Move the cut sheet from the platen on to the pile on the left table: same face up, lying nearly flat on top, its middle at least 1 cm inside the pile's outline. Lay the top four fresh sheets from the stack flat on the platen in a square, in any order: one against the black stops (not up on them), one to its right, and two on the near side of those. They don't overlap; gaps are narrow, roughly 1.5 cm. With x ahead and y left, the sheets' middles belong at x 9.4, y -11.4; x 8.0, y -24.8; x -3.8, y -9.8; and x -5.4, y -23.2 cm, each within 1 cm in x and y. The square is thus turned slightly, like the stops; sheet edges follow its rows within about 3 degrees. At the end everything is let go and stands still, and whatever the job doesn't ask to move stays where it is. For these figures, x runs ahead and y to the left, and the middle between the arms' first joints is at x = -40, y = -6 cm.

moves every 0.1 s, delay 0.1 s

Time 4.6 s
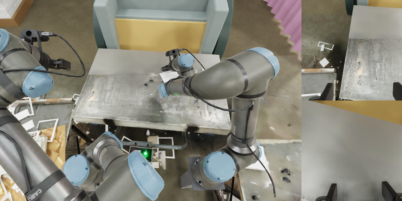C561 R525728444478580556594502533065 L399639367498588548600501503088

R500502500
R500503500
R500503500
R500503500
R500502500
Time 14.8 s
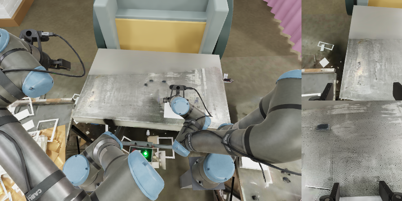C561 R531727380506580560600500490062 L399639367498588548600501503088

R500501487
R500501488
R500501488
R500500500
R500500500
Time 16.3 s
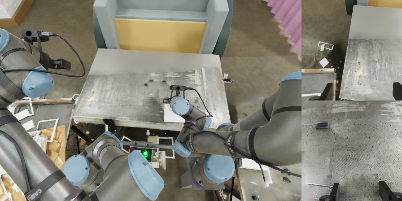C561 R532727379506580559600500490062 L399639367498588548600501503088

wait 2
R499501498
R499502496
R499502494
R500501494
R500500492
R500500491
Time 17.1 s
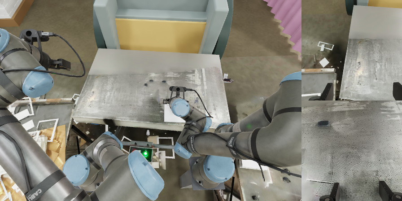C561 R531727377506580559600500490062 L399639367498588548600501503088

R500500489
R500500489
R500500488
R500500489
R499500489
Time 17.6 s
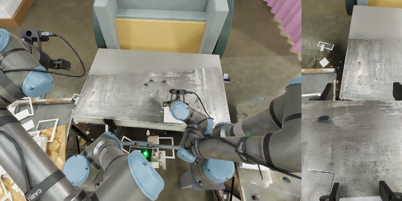C561 R531727373506580559600500490062 L399639367498588548600501503088

R499500489
R499500488
R500500488
R500500489
R500501490
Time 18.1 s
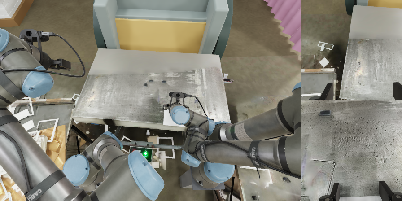C561 R530726368506580559600500490062 L399639367498588548600501503088

R500501490
R500501490
R501501491
R501501493
R501501493
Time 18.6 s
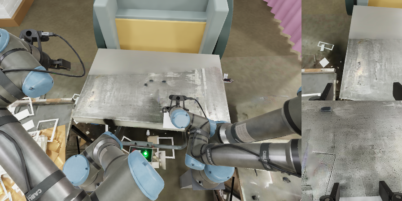C561 R530726364505580560600500490062 L399639367498588548600501503088

R500501493
R500501494
R500501495
R501501495
R501501495
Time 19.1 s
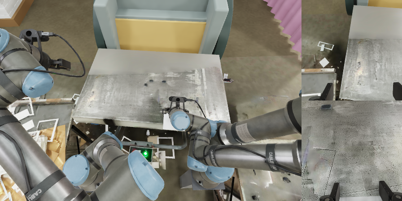C561 R530726362505580559600500490062 L399639367498588548600501503088

R501501495
R500501496
R500501496
R501501497
R501498499
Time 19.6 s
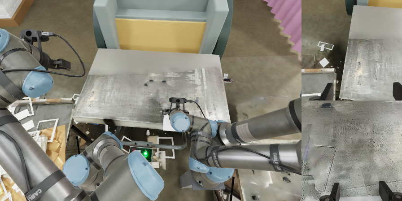C561 R529726360506580559600500490062 L399639367498588548600501503088

R502494502
R501494503
R500497502
hold
hold
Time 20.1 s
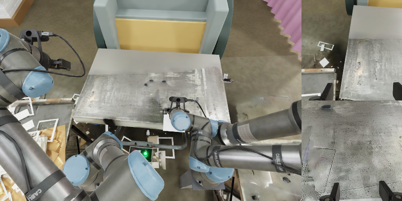C561 R530724361506580559600500490062 L399639367498588548600501503088

hold
hold
R515481497492500503500
R530462495484500506500
R541446493479500508525
R541448493479500507525
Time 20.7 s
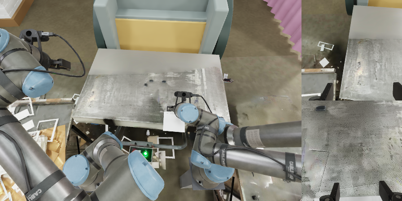C561 R536716360502587549599503490063 L399639367498588548600501503088

R541448493479500507524
R541447494479500507511
R541447493479500508500
R541448493478500507500
R533460494483500506500
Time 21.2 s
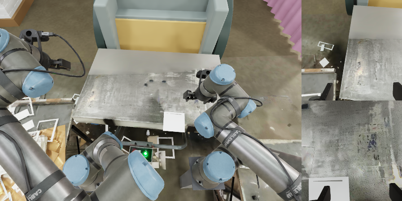C561 R555693356491598518599512488087 L399639367498588548600501503088

R523471496488500504500
R510487498495500502500
R504494500
R500500499
hold
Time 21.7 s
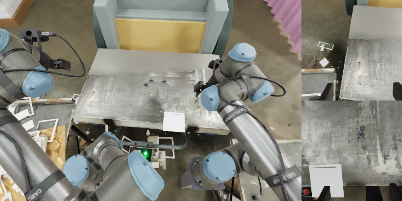C561 R562683355486599504598515486087 L399639367498588548600501503088

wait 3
R505501499
R516503498
R532506494501500498500
R548510488501501497500
R562513481502501496500
R571515473502501495500
R576517462501500495500
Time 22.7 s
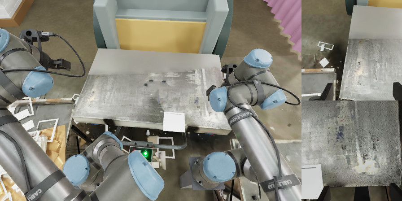C561 R581686350490599506598511485087 L399639367498588548600501503088

R576518452500500494500
R573520441499501495500
R566520433499501494500
R557520427498501495500
R547520425497500496500
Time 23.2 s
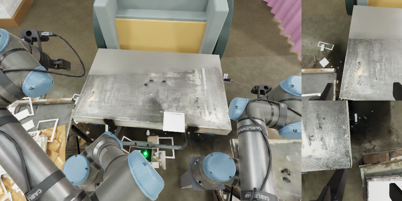C561 R613695325498600506599503485087 L399639367498588548600501503088

R535519425496500497500
R525518429496500498500
R516515436497500498500
R509513447497500499500
R504510460
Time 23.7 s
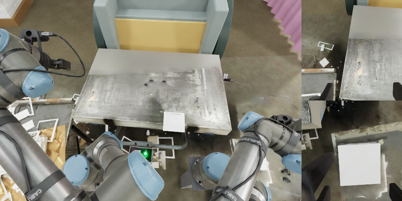C561 R626702294503600501599498485087 L399639367498588548600501503088

R501507475
R501503489
R500501497
hold
hold
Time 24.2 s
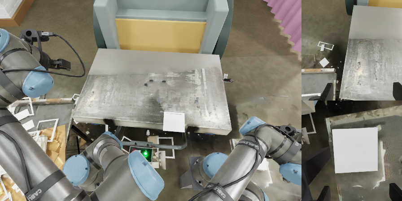C561 R626704285503600499599497485087 L399639367498588548600501503088

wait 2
L502501501
L506503503499503501500
L513507507498507502500
L521511511496512503500
L530515514496515504500
L538518516495518505500
L545520517495520506500
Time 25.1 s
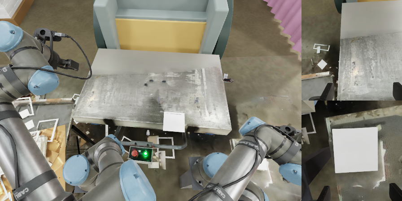C561 R626704285503600499599497485087 L407643371501590544599505488088

L553523517494523507500
L561526515495525508500
L569528512495527509500
L576529508496528510500
L581530503496530511500
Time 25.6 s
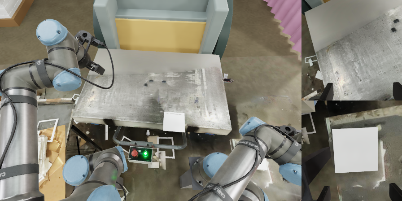C561 R626704285503600499599497485087 L434653377505593536586514452088

L586531497497530512500
L588532490498530512500
L590532482500530512500
L588531474501530511500
L585529467501529511500
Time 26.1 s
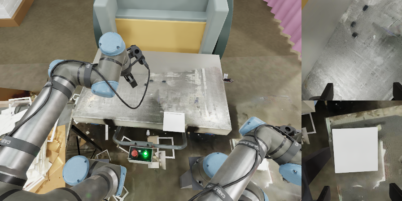C561 R626704285503600499599497485087 L473667373504595532551525418088

L580528461502527510500
L573526458503525510500
L565524456504523508500
L557521457503521507500
L547519460503518506500
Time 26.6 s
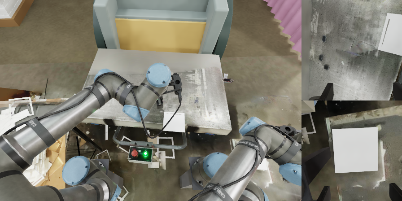C561 R626704285503600499599497485087 L506679355503594535511534407088

L537515465503514505500
L526511473503510504500
L516507483501507502500
L507504493500503501500
L502501499
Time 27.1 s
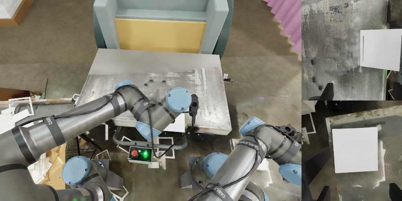C561 R626704285503600499599497485087 L520684342504593537492538408088

L500501499
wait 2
L502504500501500501500
L506513499504500501500
L512526497508500502500
L516538493511500502500
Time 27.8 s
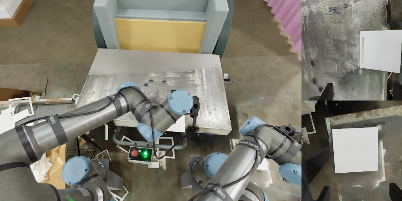C561 R626704285503600499599497485087 L521687342503592540491540409088

L518545489514500502500
L516549483517500501500
L513548476518500500500
L507545471519500499500
L502538469518500498500
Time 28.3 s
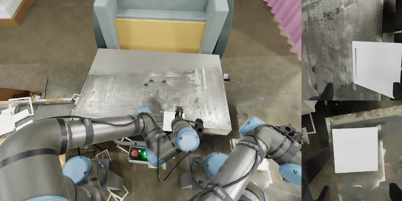C561 R626704285503600499599497485087 L528706335502579561491561421088

L496531469517501497500
L494523472514501496500
L492516477511501496500
L494509486507500497500
L497504493503500499500
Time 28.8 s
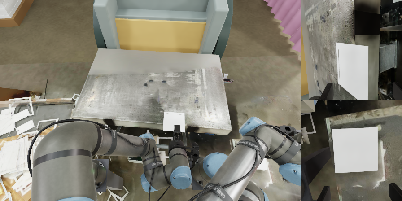C561 R626704285503600499599497485087 L526718323507563577494577437088

L499502498
hold
hold
hold
L501504505500500500460
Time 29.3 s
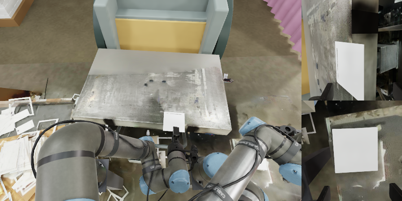C561 R626704285503600499599497485087 L526719322507562578494578438088

L501508509500500500460
L501508510500500500460
L501507510500500500460
L500508511500500500467
L500507509500500500476
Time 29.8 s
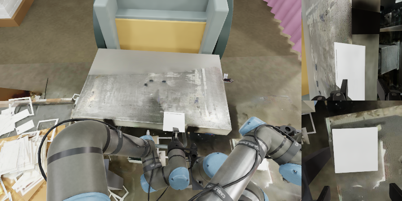C561 R626704285503600499599497485087 L526721325507562578495579438041

L500507509500500500488
L501508510
L501508509
L501507509
L501507510
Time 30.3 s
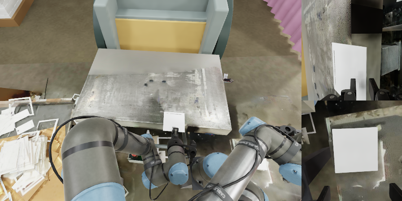C561 R626704285503600499599497485087 L527725329507562578494579438023

L501506509
L501494505
L501482503
L501475503500500500477
L501475502500500500477
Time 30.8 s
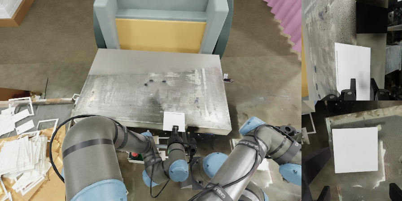C561 R626704285503600499599497485087 L527723332507562578494579438023

L501473507500500500477
L501470512500500500492
L491458519500500500494
L482448521500500500495
L467447527500492499500
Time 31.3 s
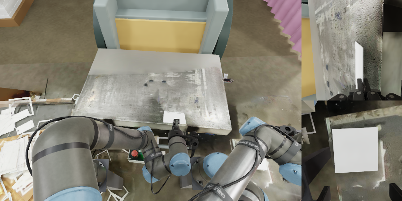C561 R626704285503600499599497485087 L525708336507562578494578438003

L460455531500484499500
L471474522500485499500
L488487511500493500498
hold
hold
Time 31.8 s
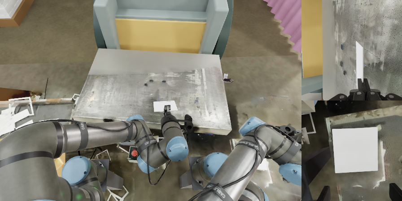C561 R626704285503600499599497485087 L514694345496562578504578438002

hold
hold
L498500503
L491501509500497500498
L481502520500493500498
L470504530499488500498
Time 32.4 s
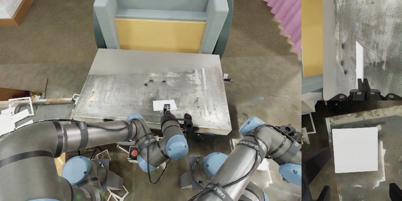C561 R626704285503600499599497485087 L513694347494562578505578438002

L458504539499485500498
L447505545499481499498
L436505549500478499498
L424507550500475499498
L412508549499473500498
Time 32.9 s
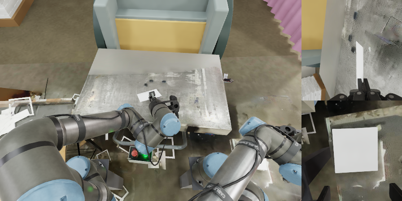C561 R626704285503600499599497485087 L491696366474563573522578441002

L401509546499470500498
L392508539499468500498
L384508530500467500498
L377509519500466499498
L374509508500464499498
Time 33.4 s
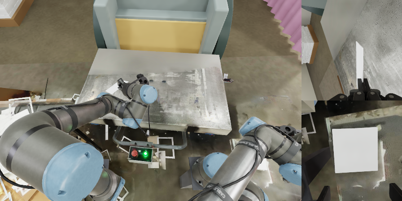C561 R626704285503600499599497485087 L445700385444564552547577457002

L372509495500463499498
L373508482500463500498
L375508469500463500498
L381508456500463500498
L389509445499464499498
